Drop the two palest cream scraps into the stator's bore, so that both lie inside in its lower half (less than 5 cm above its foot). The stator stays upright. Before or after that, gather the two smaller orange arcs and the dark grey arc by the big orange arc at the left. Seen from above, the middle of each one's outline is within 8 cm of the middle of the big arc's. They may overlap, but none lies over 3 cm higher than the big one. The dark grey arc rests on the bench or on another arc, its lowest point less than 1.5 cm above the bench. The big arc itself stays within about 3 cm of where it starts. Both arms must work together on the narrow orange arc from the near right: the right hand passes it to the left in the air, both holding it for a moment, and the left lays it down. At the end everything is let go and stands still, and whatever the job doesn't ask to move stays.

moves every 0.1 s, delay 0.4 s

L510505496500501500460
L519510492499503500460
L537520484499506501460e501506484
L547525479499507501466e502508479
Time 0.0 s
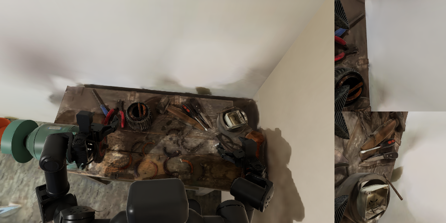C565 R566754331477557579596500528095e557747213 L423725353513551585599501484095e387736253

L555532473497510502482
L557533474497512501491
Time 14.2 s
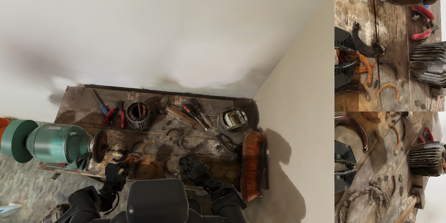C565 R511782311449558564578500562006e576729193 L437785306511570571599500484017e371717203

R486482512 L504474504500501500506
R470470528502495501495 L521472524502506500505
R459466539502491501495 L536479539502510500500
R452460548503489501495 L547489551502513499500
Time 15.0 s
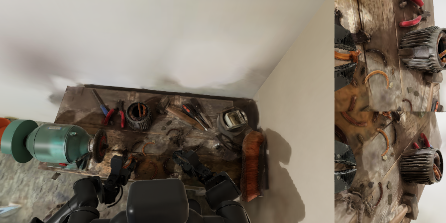C565 R498774321444561556571502570006e573742217 L450778315520571567596500472023e376728219

R449461550503488501495 L503504502
R449464548502488501495
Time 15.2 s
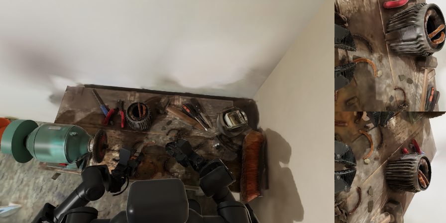C565 R490769328440560552567502574006e570746230 L457779322525570567594500465023e379733227

R451469548502489500495
R455484543502491500495
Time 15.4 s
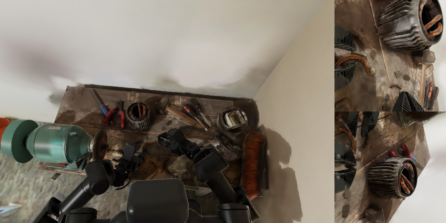C565 R479761340434559546558501581006e564745252 L460782327527570566592500462023e381736231

R460497538502493500495
R469507528501496499495
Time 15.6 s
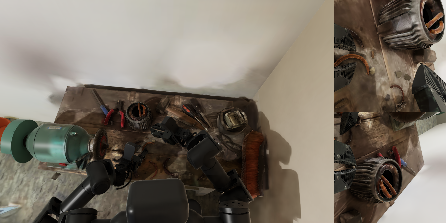C565 R469755349430559541551502586006e559741267 L460782327527570566592500462023e381736231

R475507522501497499495
R486503511500498500521e497488514
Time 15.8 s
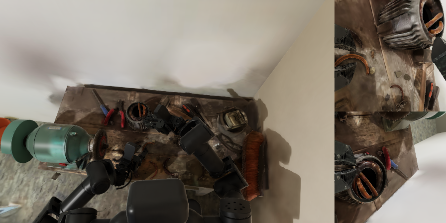C565 R460751358427558536545501589006e555736277 L460782327527570566592500462023e381736232

R495500504500499500521e505490510
R502498504501500499518
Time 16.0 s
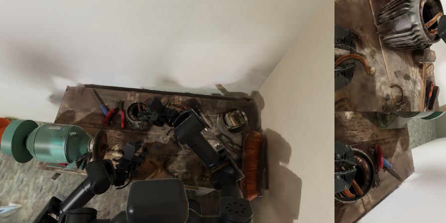C565 R455753363426558535543501590006e551734282 L460782327527570566592500462023e381736232

R502499503501500499508
hold
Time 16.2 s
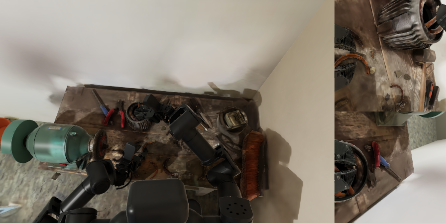C565 R450755367425558532541501591008e549731285 L460782327527570566592500462023e381736232

hold
hold
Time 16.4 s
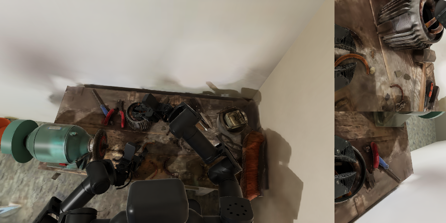C565 R450755367426558533541500591024e550730286 L460782327527570566592500462023e381736232

hold
hold
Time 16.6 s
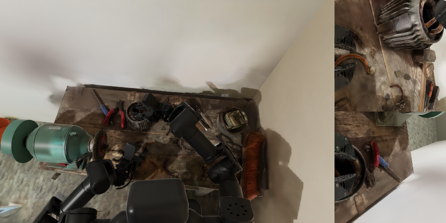C565 R451755367426558533541500591025e550729287 L460782327527570566592500462023e381736232

hold
R507495492 L500505503500499500500
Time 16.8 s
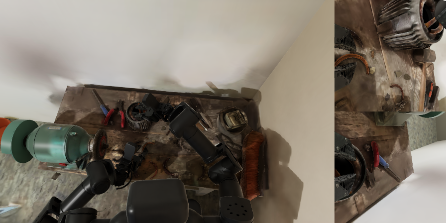C565 R450754367426558533540500591025e550729287 L460782327527570566592500462023e381736232

R514490484 L501510506
R524490473499499499505 L501512506499499500500
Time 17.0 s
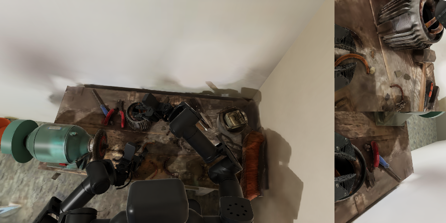C565 R451754368426558533540500591025e551729287 L460782327527570566592500462023e382736232

R532493464499498497505 L501512505
R538506459499497496500 L500508503
R540518456498496495500 L500506500
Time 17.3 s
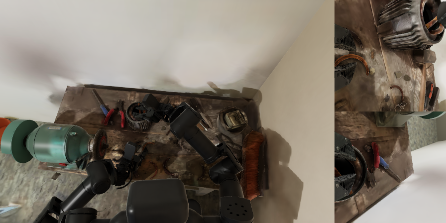C565 R452753365426558533540500592025e552730286 L460783328527570567593500463023e382736232

R537541462497496494500 L500504500
R530553470498496494500 L500504499
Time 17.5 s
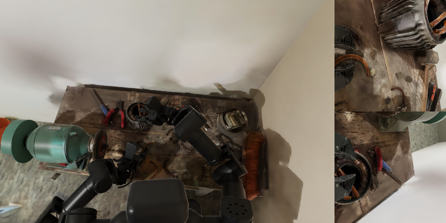C565 R459750357427560531539500592028e558731283 L461786329526570566593500463023e383737232

R526561472497497494500 L500503499500499500476
R523559473497497494500 L500502499500499500476
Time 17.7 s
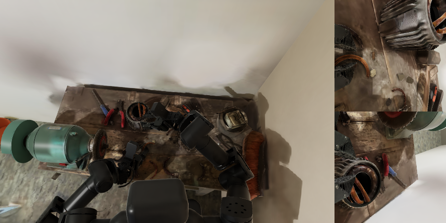C565 R466753348427563529536499593030e565732278 L461787330526570566593500463023e384737232

R513547483497498496500 L500502499500500501484
R504536491497499498500 L500502498500500501492
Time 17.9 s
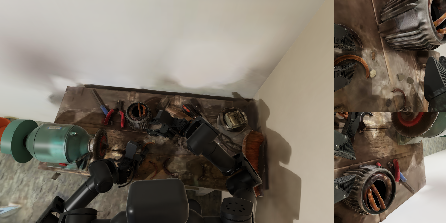C565 R471762343429565526533498594030e572734273 L461787330526570566593500463023e384737232

R499518496 L500498498499500500492
R499507497 L499494498499500500492
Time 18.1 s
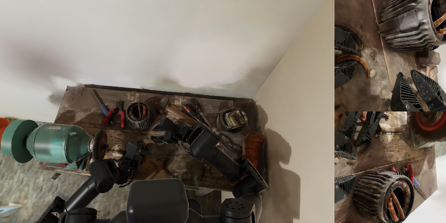C565 R475773338431568524531498595030e576734268 L461787330526569567593500464008e384738232

R498500499 L499489500
L499484502
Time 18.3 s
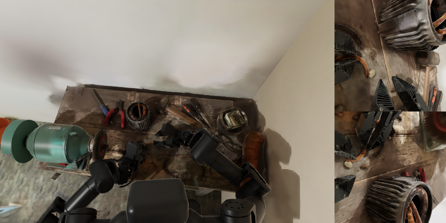C565 R476780337432569522530499595030e578735265 L461787330526569567593500464008e384738232

L500487504
L500493504
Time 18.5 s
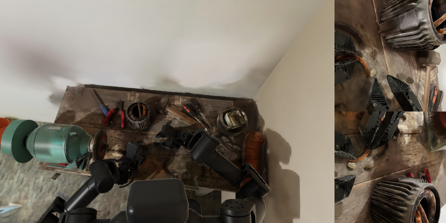C565 R476782336432570522530500595030e577735265 L461787329526571566593499464008e384738232

L500497502
L500497502
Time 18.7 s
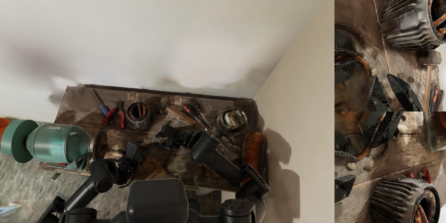C565 R476782336432570522530500595030e577735265 L461786328526571566593499464008e384738232

L500497502
L500497502
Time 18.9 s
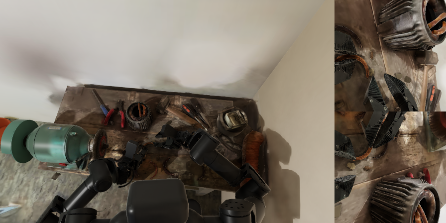C565 R476781336432570522530500595030e577735265 L461784329526571566593500464008e384738233

L500498501
hold
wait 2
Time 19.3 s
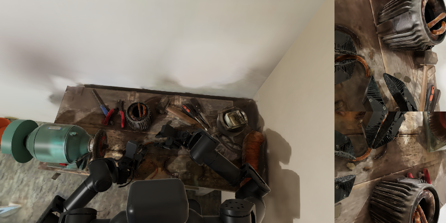C565 R476781336432570522530500595030e577735265 L461783329526570566593500464008e384738233

R498505500 L494493495
R495510500 L489487489
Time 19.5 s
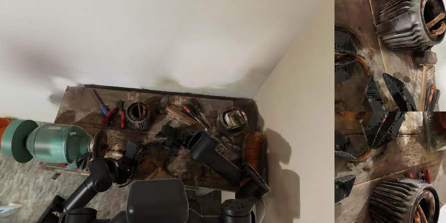C565 R476781336432570522530500595030e577735265 L461783329526570566593500464008e384738233

R494513499 L476488476500502501492
R496514499 L469489466500503500493
R497509499 L463496459499503501493
R499506499 L464500457499504501493
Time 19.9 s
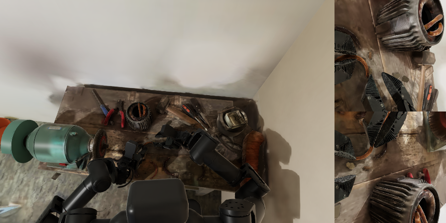C565 R475782336431569522530500595030e577735265 L460781328526570567593499464008e382736232

R500504500 L475512468499503502493
R500504500 L487524479497502502493
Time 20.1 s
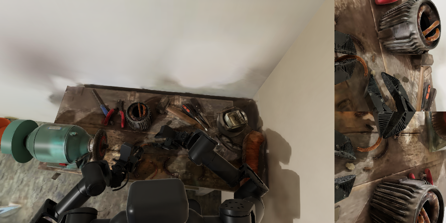C565 R474786336432570522530500595030e576736265 L453777322528569567593499462007e374728225

R500502500501500500470 L496522489
R500501500501500500470 L498515495
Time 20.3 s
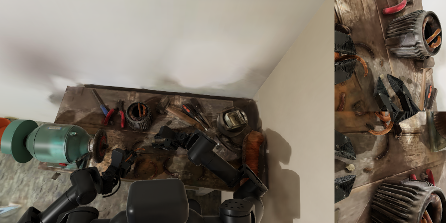C565 R474786336432570521530500595030e575736265 L448776317529568567592499461007e368720220

R500501499500500500477 L501508497500500500514
R501501500500500499491 L501504498500500500510
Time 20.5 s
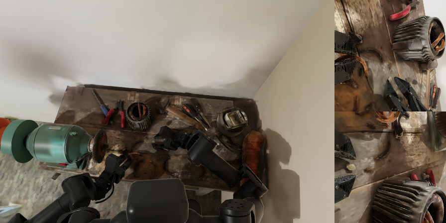C565 R474787336432570521530500595030e575737264 L443779312530569566591500459007e363711216

R501497500500500499491 L501502499499500500508
R501494500500500500491 L500502498
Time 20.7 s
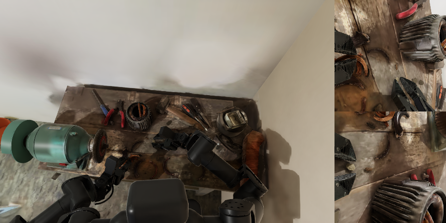C565 R473787336431569522530500595010e575737264 L442782311529570565591500459007e364711215

R500488500
R500484501
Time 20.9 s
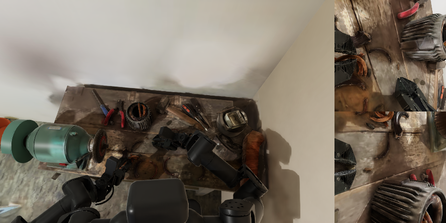C565 R473787336431569522530500595010e575737264 L442782311529569566591501459014e364711214

R499488502
R500493503
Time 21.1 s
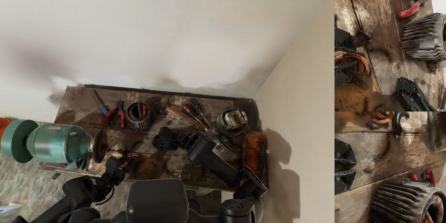C565 R474787336432570522530500595010e575737264 L442783311529570565591500459016e364712215

R500497502
R500497502
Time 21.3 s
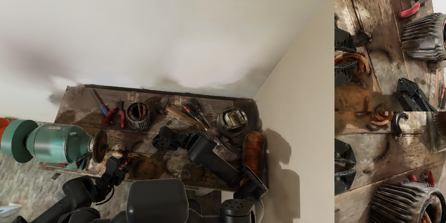C565 R474785335432570521530500595010e576736265 L442783311529570565591500459016e364712214

R500497501
R500497501
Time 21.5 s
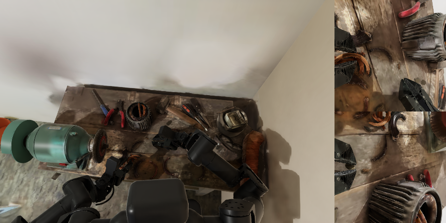C565 R474784336432570522530500595010e576736265 L442783311529570565591500459016e364712214

R500498501
hold
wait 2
